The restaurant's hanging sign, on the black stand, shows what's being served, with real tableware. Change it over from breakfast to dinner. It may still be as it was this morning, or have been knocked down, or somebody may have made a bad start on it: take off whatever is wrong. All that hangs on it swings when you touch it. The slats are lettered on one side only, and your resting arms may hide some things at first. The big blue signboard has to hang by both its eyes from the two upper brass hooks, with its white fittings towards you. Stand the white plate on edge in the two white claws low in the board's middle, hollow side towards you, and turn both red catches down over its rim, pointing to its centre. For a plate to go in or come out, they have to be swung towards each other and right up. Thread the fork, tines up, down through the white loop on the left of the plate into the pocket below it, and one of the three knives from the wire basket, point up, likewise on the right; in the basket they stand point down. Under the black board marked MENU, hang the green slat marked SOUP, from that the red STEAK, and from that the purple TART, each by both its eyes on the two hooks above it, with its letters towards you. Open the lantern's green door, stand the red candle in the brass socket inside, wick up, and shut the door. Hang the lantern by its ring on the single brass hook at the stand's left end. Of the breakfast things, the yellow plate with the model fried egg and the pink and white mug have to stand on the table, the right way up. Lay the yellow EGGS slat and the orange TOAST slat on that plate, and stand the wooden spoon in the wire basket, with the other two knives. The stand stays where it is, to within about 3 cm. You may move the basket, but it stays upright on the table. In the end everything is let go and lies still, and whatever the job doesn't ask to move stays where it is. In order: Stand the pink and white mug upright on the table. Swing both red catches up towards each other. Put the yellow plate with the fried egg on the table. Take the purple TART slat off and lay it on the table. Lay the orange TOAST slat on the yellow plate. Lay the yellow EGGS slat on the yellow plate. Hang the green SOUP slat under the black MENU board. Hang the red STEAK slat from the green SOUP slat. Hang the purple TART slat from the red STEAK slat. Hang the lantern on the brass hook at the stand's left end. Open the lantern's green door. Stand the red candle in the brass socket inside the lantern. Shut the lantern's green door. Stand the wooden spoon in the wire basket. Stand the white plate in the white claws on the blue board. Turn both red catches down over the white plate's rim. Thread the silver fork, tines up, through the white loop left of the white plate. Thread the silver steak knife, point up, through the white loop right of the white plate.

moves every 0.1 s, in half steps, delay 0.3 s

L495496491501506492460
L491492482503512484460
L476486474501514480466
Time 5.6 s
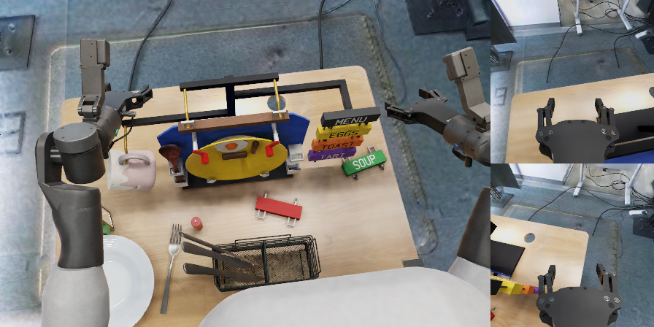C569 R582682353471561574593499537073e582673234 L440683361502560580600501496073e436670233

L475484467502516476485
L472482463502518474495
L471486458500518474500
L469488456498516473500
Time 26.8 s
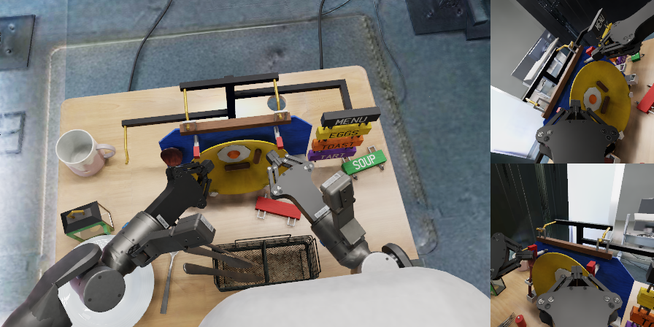C569 R510667318440500580580499560000e589660195 L486668314560518578548570447000e391629210

hold
hold
hold
hold
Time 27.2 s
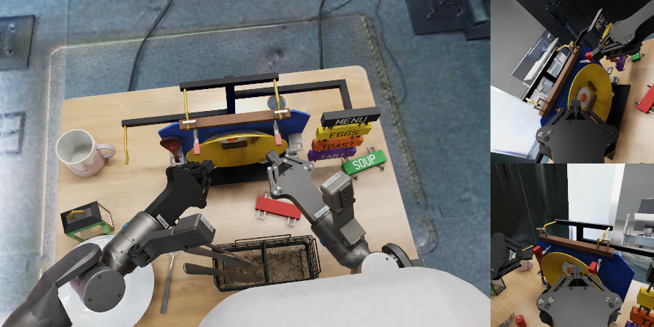C569 R510667318440500580580499560000e589660195 L486668314560518578548570447000e391629210

hold
hold
hold
hold
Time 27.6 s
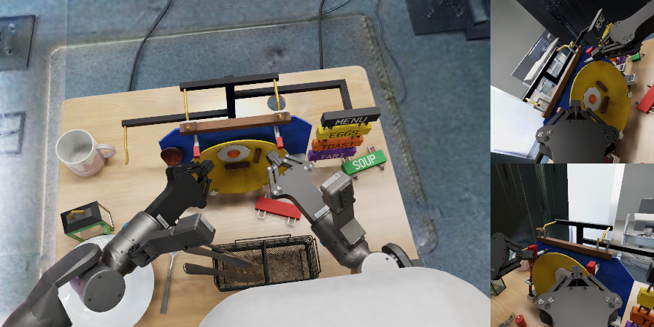C569 R510667318440500580580499560000e589660195 L486668314560518578548570447000e391629210

hold
hold
hold
hold
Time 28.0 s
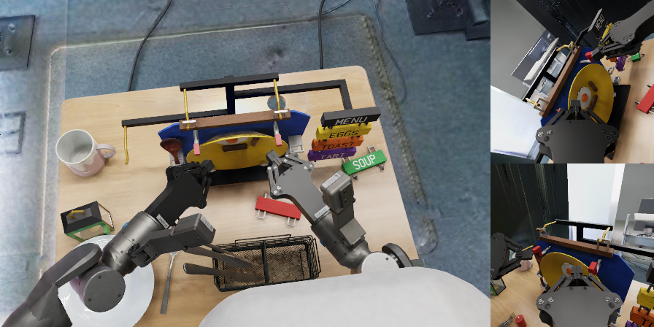C569 R510667318440500580580499560000e589660195 L486668314560518578548570447000e391629210

hold
hold
hold
hold
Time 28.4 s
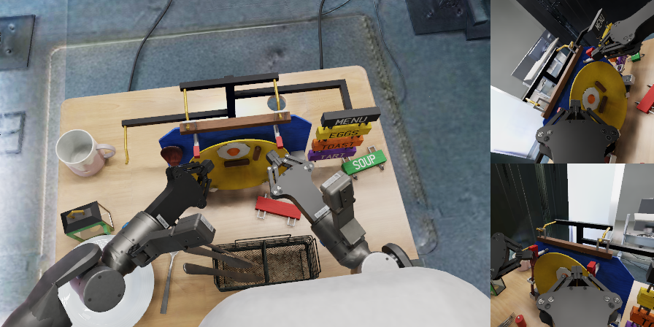C569 R510667318440500580580499560000e590660196 L486668314560518578548570447000e391628210

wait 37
R490496490501492492518 L478494486498502502500
R481492481502486486518 L458488472495504503500
R475488481505482485514 L441496480497500506500
R472488487505482483500 L433504488499496504500
R477490492504486487500 L440508494499496504500
R474490496504486487500 L439516500497494504500
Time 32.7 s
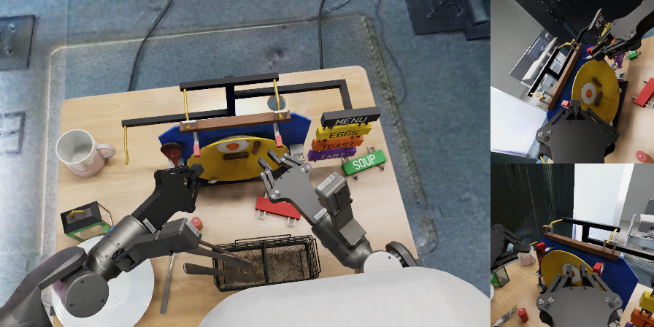C569 R507667315433504575574492567017e593660197 L479666311560520577547569446000e388617210

R472496497505486483500 L432518507498490502500
R472492499505486483500 L428522506498490502500
R472494499505486481500 L430522506498490502500
R473492503508486479500 L428522508500488502500
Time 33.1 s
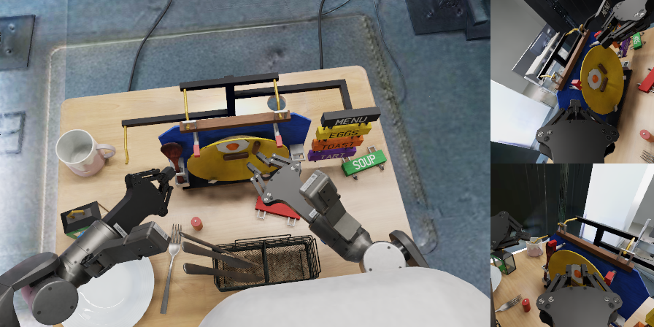C569 R503666314428510568567483573017e596662202 L468667311557520580548570447000e386605211

R475492504505486481500 L430520506500488500500
R477492504505488481500 L428520506498488500500
R479494504507488481500 L426520506498488500500
R479494504507486481500 L428518506500488500500
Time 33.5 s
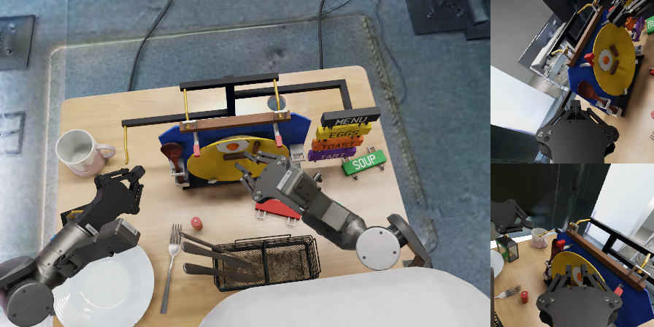C569 R498666314423519562556472578017e597665211 L454670312551520584552570451000e386599212

R483496507506488479500 L426518504500488500500
R485494507506488479500 L424518503500488500500
R485494506505488481500 L426518504500488502500
R489494506506490479500 L427516502500488502500
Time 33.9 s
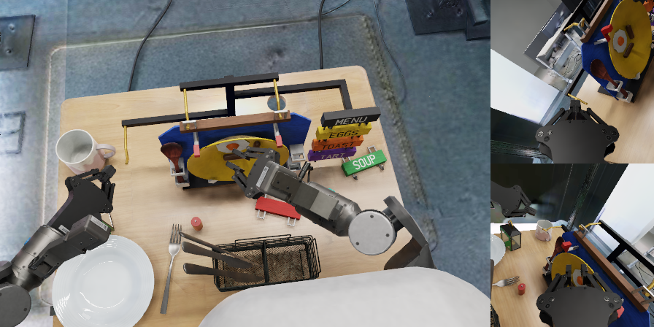C569 R493666315422530555542460581017e599667223 L438673314543520588557569456000e386597213

R491494507506490479500 L427516502500488500500
R491492507508488479500 L427516500500488500500
R495494507506490477500 L427514500500488500500
R498494510506490475500e496490568 L425514499500488500500
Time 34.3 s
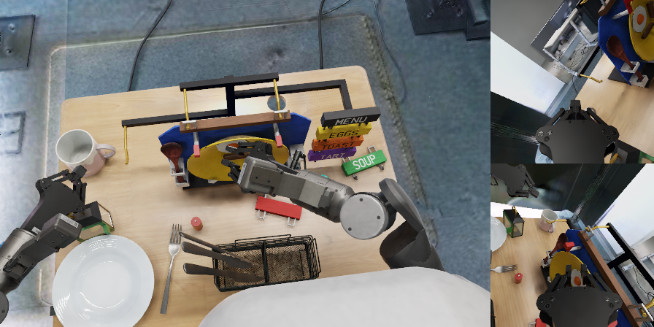C569 R492666316423539551530453583017e599668235 L425675315537520591560570461000e386596213

R499494508506492479500 L435514499502488500500
R503494509504494478500 L441512498502490500500
R507496507504494476500 L448510497500492500500
R508494510506496479500 L454510496500492500500
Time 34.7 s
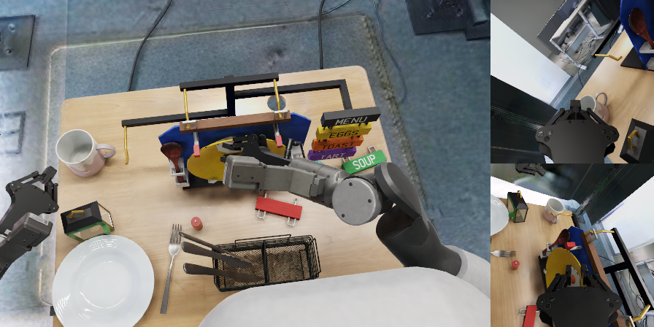C569 R491664318428551547515445582017e600665250 L409677315528518594564570468000e386596213

R512500510506496477500 L466510496500494500500
R514504511504496474500 L472508497500494500500
R514504511504498478500 L476504498
R510504510505498485500e500478535 L487504496
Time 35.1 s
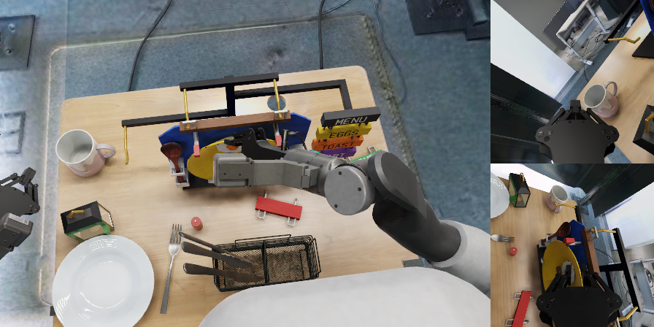C569 R493664318435560546504442581017e600661260 L401678315524518596565570471000e386598213

R510506510502500486500 L494504497
R511506508500500486500 L498504498
R509504508502500488500 L498504498
R509506508502500490500 L498504498
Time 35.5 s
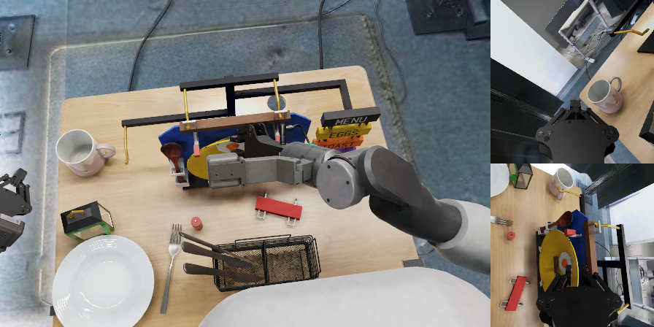C569 R496665320444568547493440580017e601655270 L397679315522518596566570472000e386598212

R509508508500500490500
R507504507501500492500
R503502505
Re505490509
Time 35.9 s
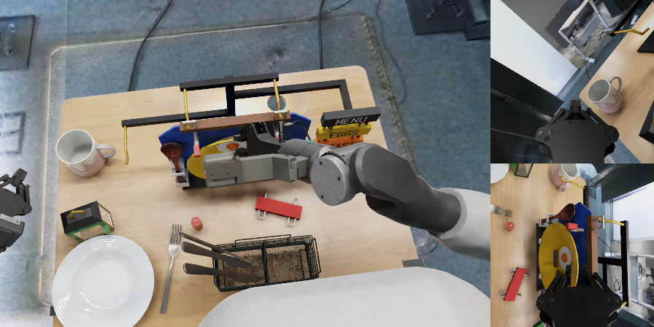C569 R497666321448571547489440579017e601652274 L397679315522518596566570472000e386598212

Re505490509
hold
hold
hold
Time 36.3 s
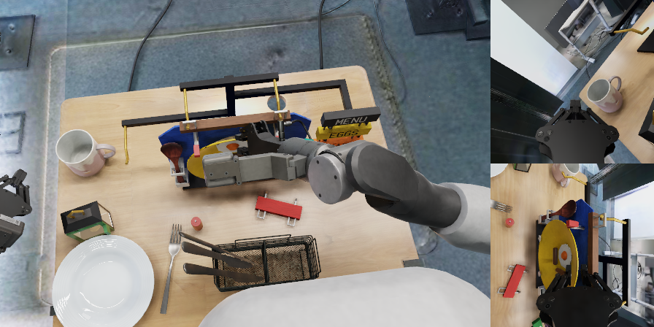C569 R498667322450572548487439579017e602650276 L397679315522518596566570472000e386598212

R493510507
R487520514
R488516508
R489516504
R487516506
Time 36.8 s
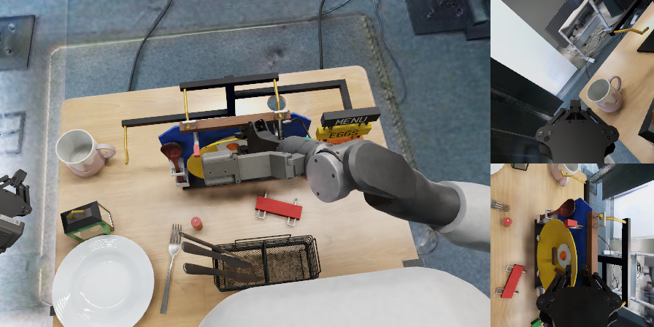C569 R497668323450572548488439578017e601650277 L397679315522518596566570472000e386598212

R489516506
R493510505
R493510505
R493510505498502500500
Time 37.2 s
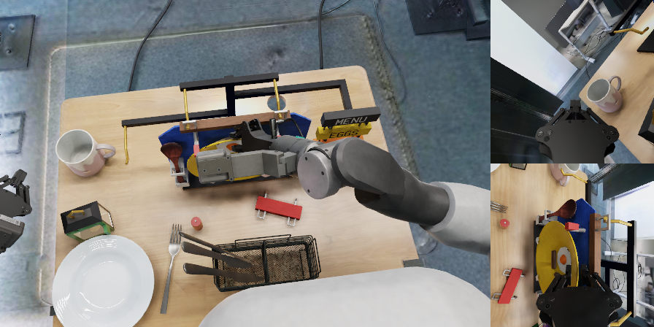C569 R495671325450572548487439579017e599652276 L397679315522518596566570472000e386598212

R493510505
R491508505
R493508505
R495504505500500500483
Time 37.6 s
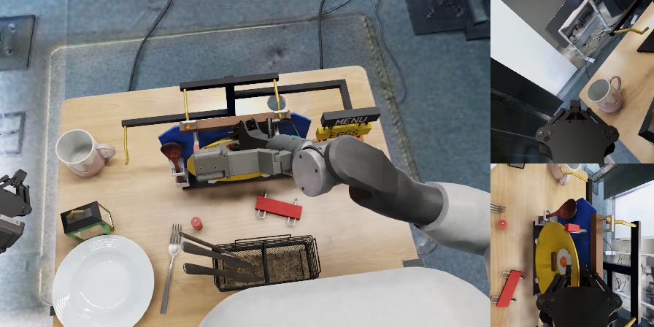C569 R494673326451573548488440579017e598652276 L397679315522518596566570472000e386598212

R498502502500500500483
R498500500500498500492
hold
hold
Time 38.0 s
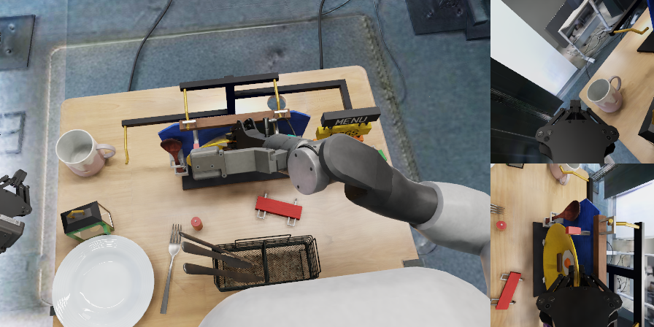C569 R493674327451573548488440579006e597653276 L397679315522518596566570472000e386598212

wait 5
R502498488508500499497
R502496476514500500497
R504496466516498501497
R504496466516496501497
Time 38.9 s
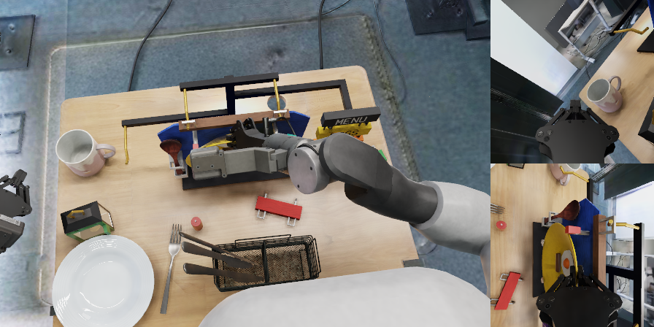C569 R493674326451573548487439579004e597653276 L397679315522518596566570472000e386598212

R503494470514498500497
R502490474512498500497e502518474
R501482484510498500497e496516479
R498476487
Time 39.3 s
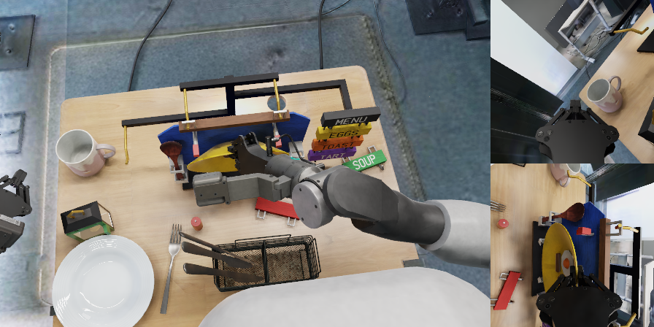C569 R494673321450567555487432572004e600654272 L397679315522518596566570472000e386598212

R497468495
R496466497506500503497
R499470494500500502497e490498510
R500476486492500499497
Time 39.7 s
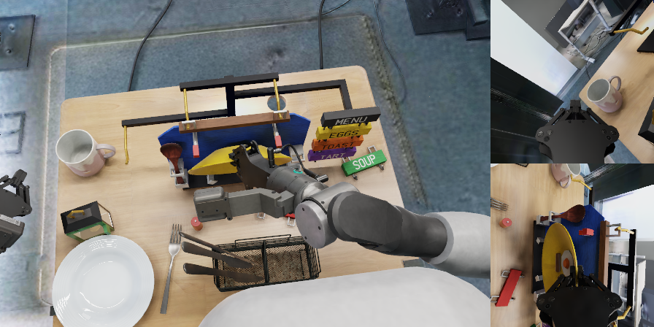C569 R494671317450565557485429569004e600656270 L397679315522518596566570472000e386598212

R500476488488502500497
R500478490486500500497
R499482494486500500497
R498484500490502500497
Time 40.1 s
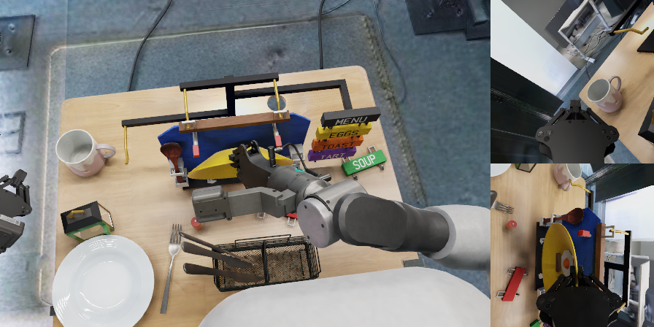C569 R495667314451569553485433573004e598654274 L397679315522518596566570472000e386598212

R500490502
R499494504e504486513
R499496504e506488511
R501496504
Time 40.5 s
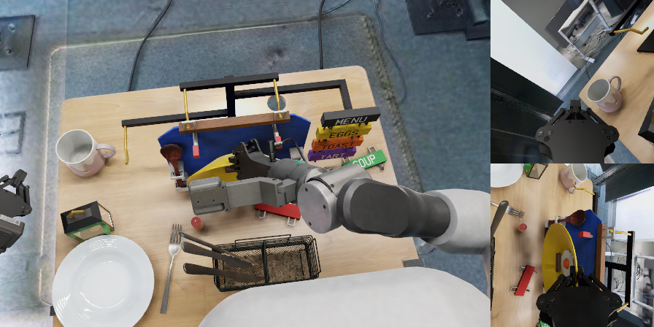C569 R495665312451574547484440578004e597651278 L397679315522518596566570472000e386598212

R502498502
R501498504
R499496504
R500496502
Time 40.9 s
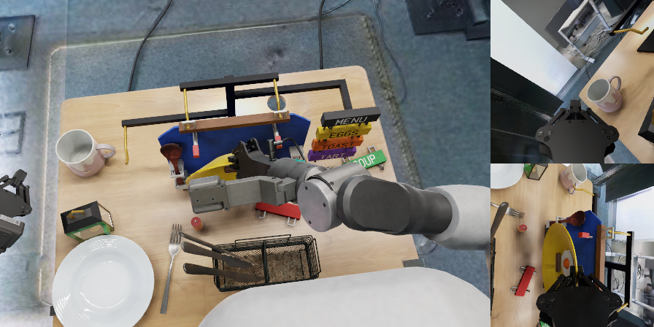C569 R494664312451574547485440578004e598650279 L397679315522518596566570472000e386598212

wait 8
R515512493490500498497
R530524481480500497497
R552530483474504496497
R563528488472504495497e555474485
R553520497479504494497e548470494
R555512509485506493497
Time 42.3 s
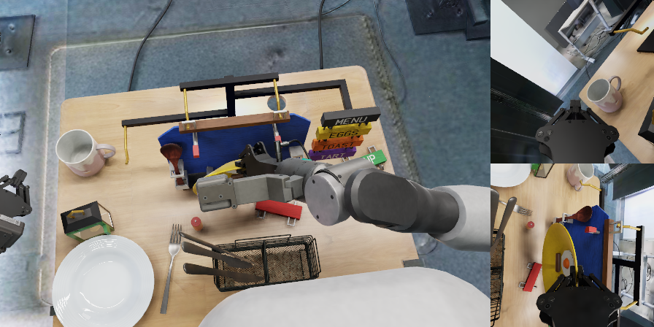C569 R499667310452578540484448584004e601649278 L397679315522518596566570472000e386598212

R563516509483506493497
R573520511481508493497
R548514506487506496497e538468490
R547512512489508496497e538466490
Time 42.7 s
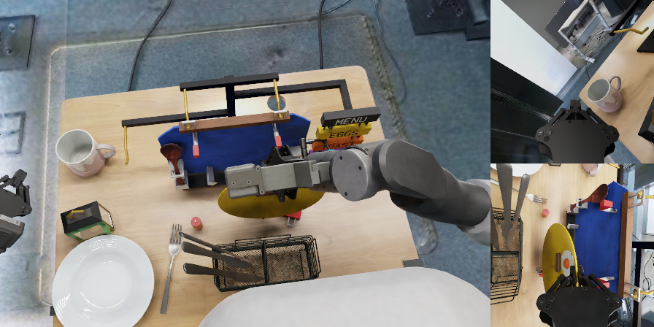C569 R510671309457585528484462591004e610644276 L397679315522518596566570472000e386598212

R562514517487508496497
R573516523485510495497
R549512512489508496497
R547514510488510498497e531466485
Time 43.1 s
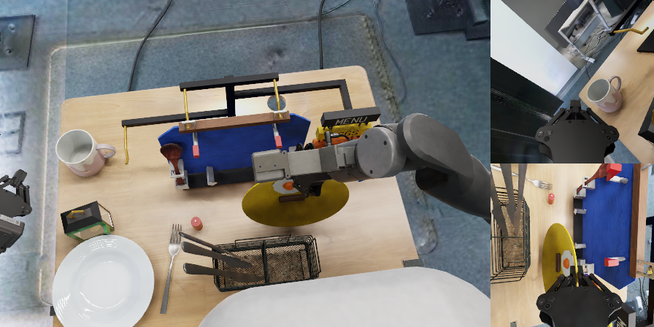C569 R523675311461590520488473596004e619638272 L397679315522518596566570472000e386598212

R559518508484512499497e540458479
R577522521484514497497
R549514512488508498497
R548516506486512502497
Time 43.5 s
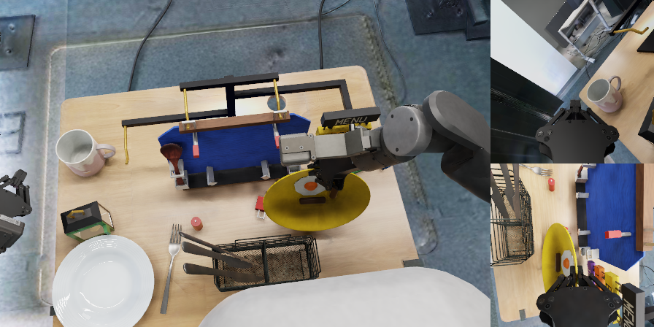C569 R534678313464592513494483598004e625634267 L397679315522518596566570472000e386598212

R559520502479514504497e529464473
R567522510479516503497e531458475
R566524505479518504497
R565528499474522510497
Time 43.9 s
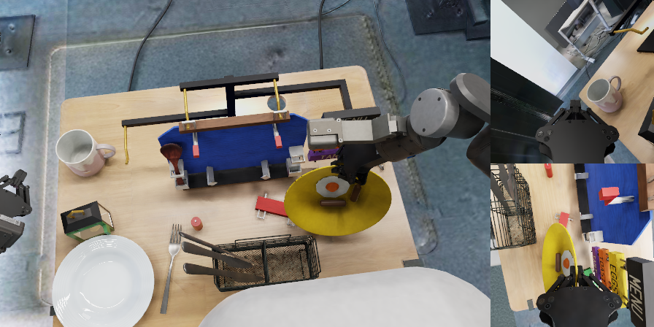C569 R545681314463593505502495600004e630629262 L397679315522518596566570472000e386598212

R547522500483516507497
R541522497483516507497
R545524487475520514497e514476480
R555532487471524515497e516472478
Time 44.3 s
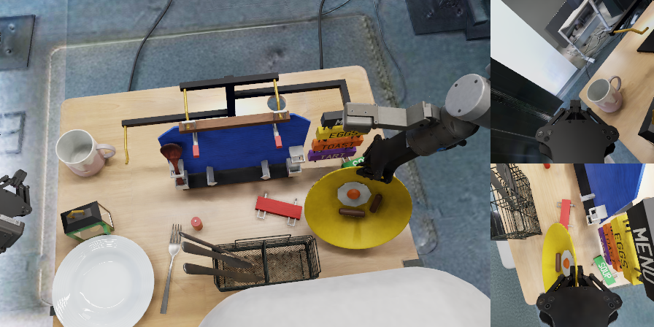C569 R556685314459591497512509599004e635623257 L397679315522518596566570472000e386598212

R553534487473524514497
R543534483473526516497
R542534481473526516497
R540534480475526516497
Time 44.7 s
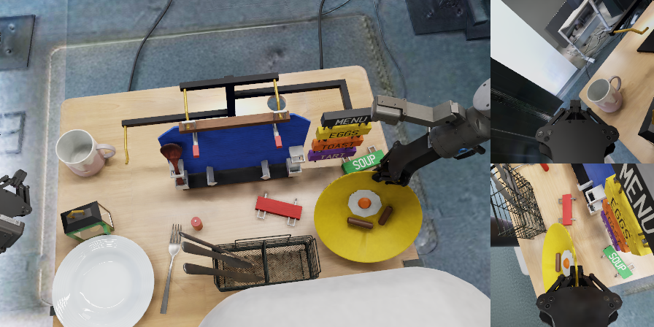C569 R564690312449585488524527593004e637620253 L397679315522518596566570472000e386598212

R538534480475526516497
R534536477477528516497
R532536477477528516497
R533538475475528516497
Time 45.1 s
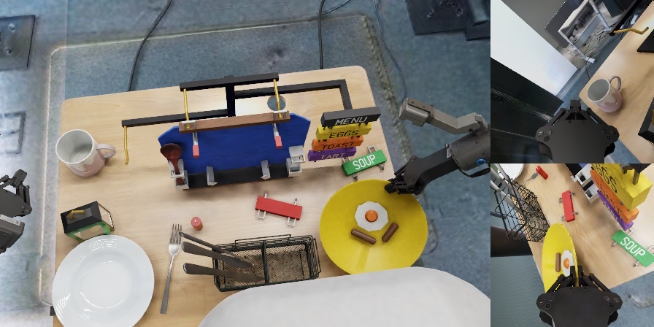C569 R572697308436575484536548580004e638618249 L397679315522518596566570472000e386598212

R529536475477528516497
R525536472477528516497
R527536472477530516497
R517522483486518510497
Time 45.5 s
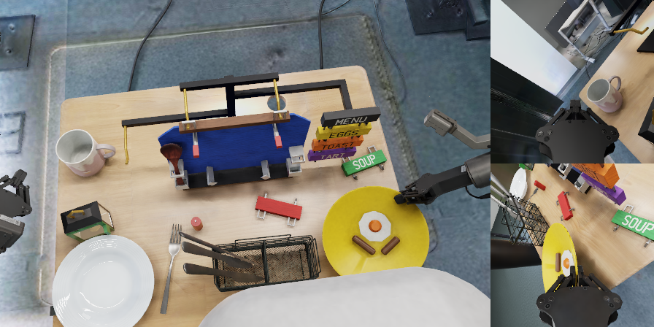C569 R577703305425565486543563565004e639619247 L397679315522518596566570472000e386598212

R515520482488514508497
R511518486488518512497
R515524482486518510497
R511518486490516508497
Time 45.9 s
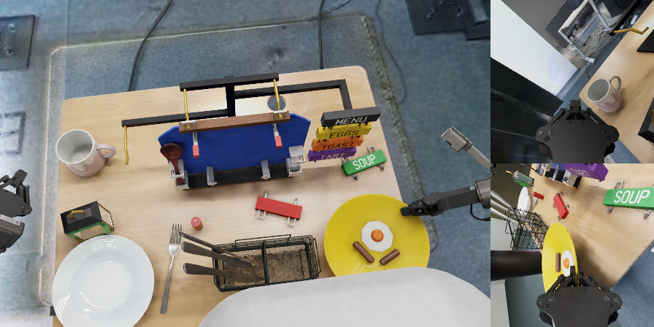C569 R581709300418557492546574549004e639621245 L397679315522518596566570472000e386598212

R510512490493512507497
R508512489493510505497
R505508493493510505497
R505508493495506503497
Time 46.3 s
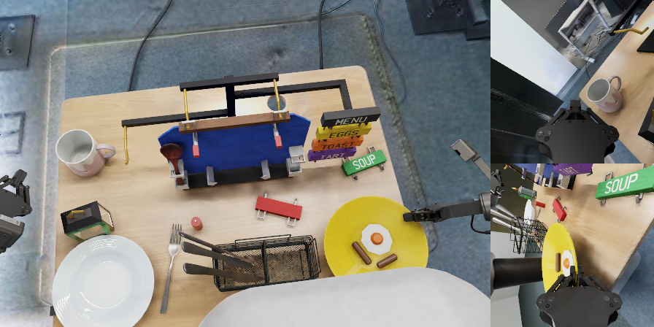C569 R584713297414551498546580538004e638623244 L397679315522518596566570472000e386598212

R505508493495506503497
R505506493495508505497e499498504
R505506493495508505497e499498504
R507504497
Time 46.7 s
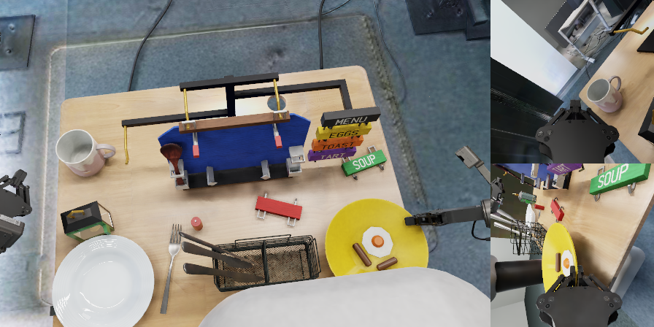C569 R585714296413549500546582533004e638623243 L397679315522518596566570472000e386598212

hold
hold
hold
hold
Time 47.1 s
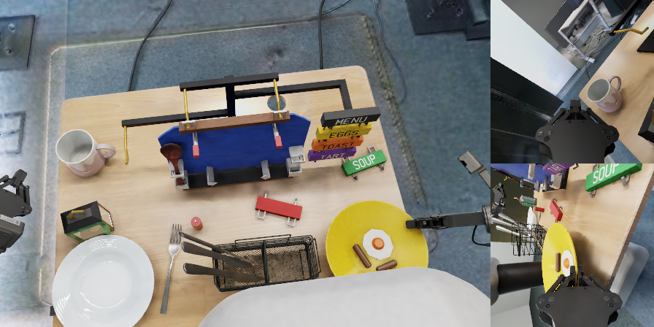C569 R586715295412548502546584529004e638623244 L397679315522518596566570472000e386598212

hold
hold
hold
R500512500500502500497
R500522498502504500497
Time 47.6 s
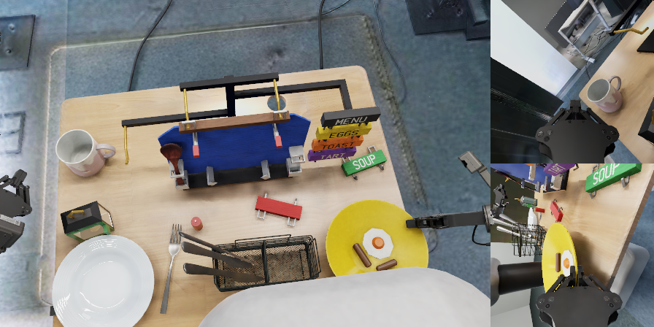C569 R586715296412547502545584529004e638624244 L397679315522518596566570472000e386598212

R501524496
R501520496
R500516498
R500514498500502500497
R502512498
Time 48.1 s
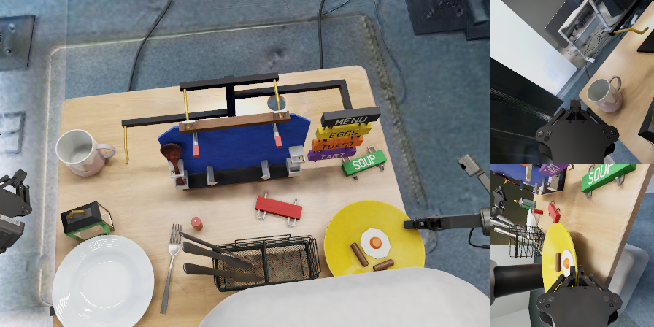C569 R586719295412547504546584529004e637626244 L397679315522518596566570472000e386598212

R502512498
R500514498
R500512498
R500506498
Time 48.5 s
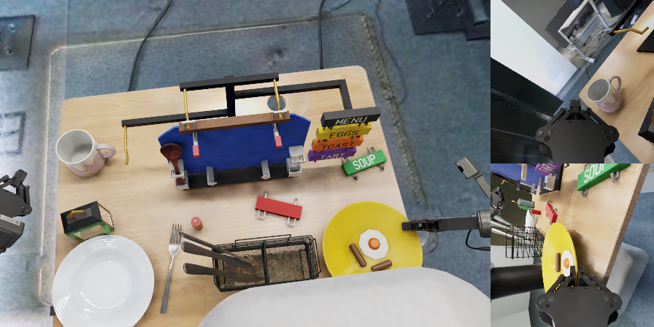C569 R586721295412546505546584529004e636628244 L397679315522518596566570472000e386598212

hold
hold
hold
R502500500500500500515
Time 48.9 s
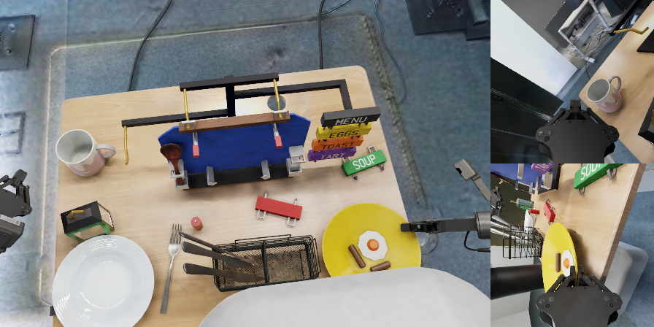C569 R585723295412546505546584528004e636630244 L397679315522518596566570472000e386598212

R502500500500500500515
R500502500500500500512
hold
hold
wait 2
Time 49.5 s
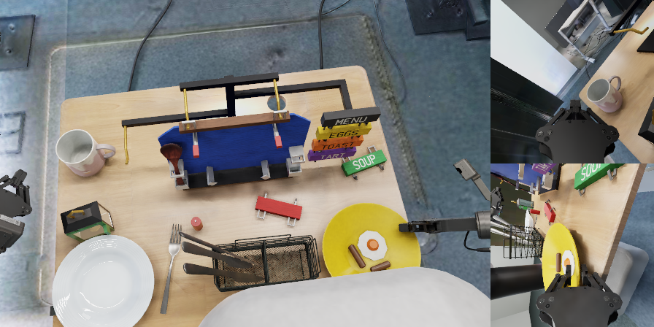C569 R585723295411546505545585528018e636630244 L397679315522518596566570472000e386598212

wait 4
R518490499
R537482498
R549478500503498496528
R546478504505498495528
R528482515515494493518
R512488522524490490500
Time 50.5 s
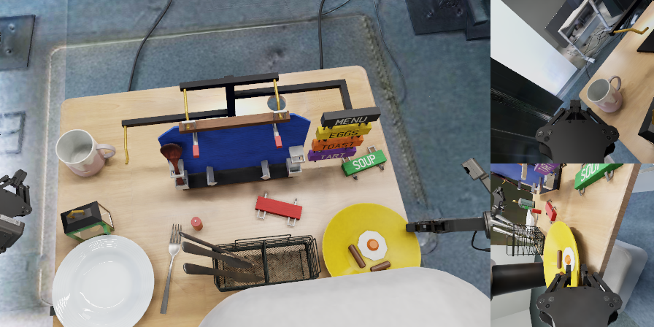C569 R591720295411546505545584529028e637628244 L397679315522518596566570472000e386598212

R497490530529488487500
R493492531531486485500
R489490531533486487500
R489492531533486487500
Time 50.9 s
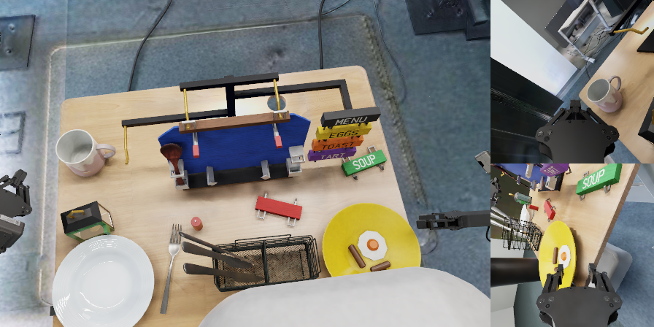C569 R595718299415552507549575544045e638624244 L397679315522518596566570472000e386598212

R489494529531486487500
R489494529531488487500
R489492531533488487500
R489492529533488487500
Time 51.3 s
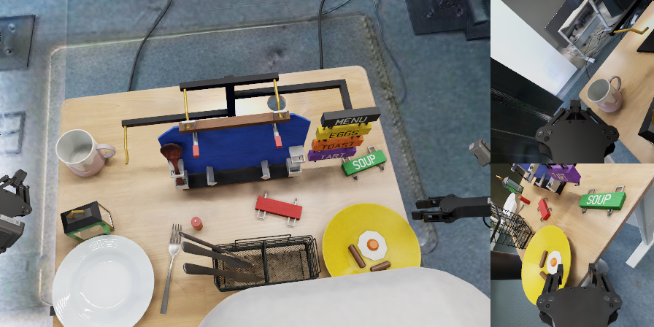C569 R593717304419558511550559563045e639621244 L397679315522518596566570472000e386598212

R488496524533488487500
R486496524531488487500
R484498522531488487500
R482498521533488487500
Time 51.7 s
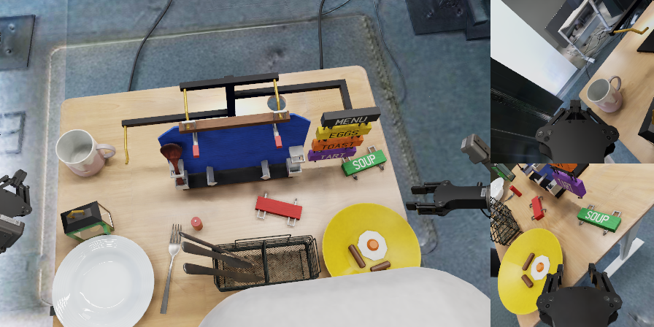C569 R591716311424562519549536579045e640618243 L397679315522518596566570472000e386598212

R483500517533488487500
R481500515532488489500
R480502513532490489500
R480502513532490489500
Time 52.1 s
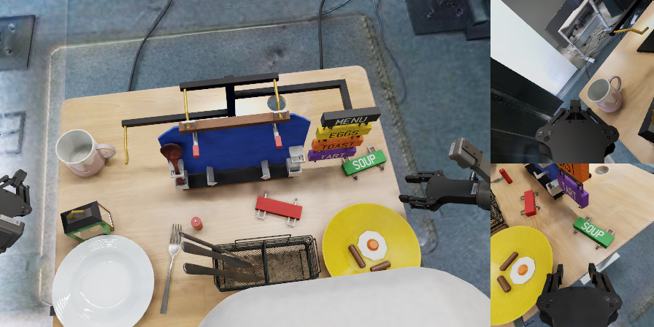C569 R588716317429564529543507590045e640616243 L397679315522518596566570472000e386598212

R478500508532488491500
R480500511532488491500
R478502508532490493500
R478498508534490494500
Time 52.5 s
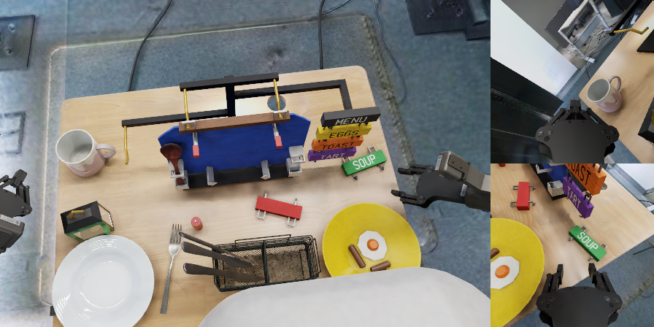C569 R585716320431561538536484592045e640616243 L397679315522518596566570472000e386598212

R479498506532490493500
R478498508531490495500
R479496506533490496500
R483496507534490494500
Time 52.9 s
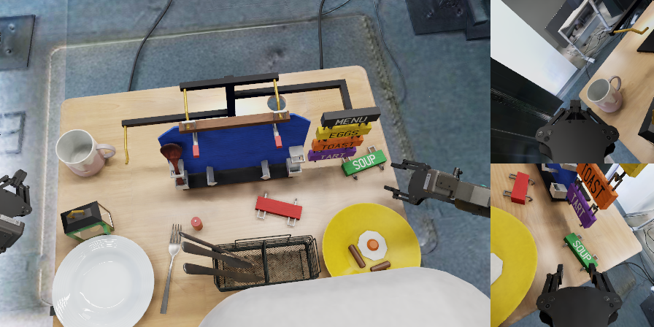C569 R580716323431554548525456586045e640619242 L397679315522518596566570472000e386598212

R483496507534490494500
R482492509535490496500
R485492507533490496500
R486492508533492496500
